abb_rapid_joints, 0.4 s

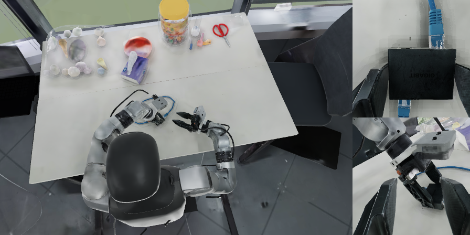R joints -6 -38 -12 -10 48 26 59, 272 -134 124, 52 85 -2, 80 -50 -33, 39. L joints -87 13 -70 39 -62 61 -15, 333 -53 19, 17 -33 -93, -88 -48 1, 56. Camera -68 -80 900, 40 -6 -91, -17 -99 -1
T_ROB_R: MoveAbsJ [-5.6,-37.5,-12.1,-9.7,48.1,25.7,59.1], vmax, fine, tool0;
T_ROB_R: g_MoveTo 39.4;
T_ROB_L: MoveAbsJ [-86.9,13.0,-70.1,39.1,-61.5,60.5,-14.7], vmax, fine, tool0;
T_ROB_L: g_MoveTo 55.7;

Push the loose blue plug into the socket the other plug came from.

T_ROB_R: g_MoveTo 39.9;
T_ROB_L: MoveAbsJ [-86.9,13.3,-71.0,40.7,-61.4,61.6,-15.6], vmax, fine, tool0;
T_ROB_L: g_MoveTo 14.4;
